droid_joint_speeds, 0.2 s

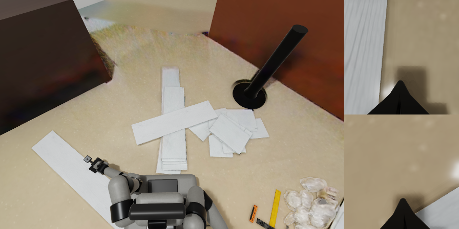R joints 54 60 -76 -73 -48 11 15, -472 -108 59, -44 45 -78, 89 36 -30, 0. L joints 1 -11 68 -86 -16 34 -13, 307 560 44, 38 56 -74, 83 -56 1, 0. Camera 34 -36 1331, 49 -3 -87, -2 -100 2

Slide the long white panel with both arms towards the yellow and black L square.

[-0.11, -0.28, -0.07, 0.40, 0.08, -0.14, 0.07, 1.00, -0.02, 0.07, -0.02, 0.19, 0.07, -0.14, 0.08, 1.00]
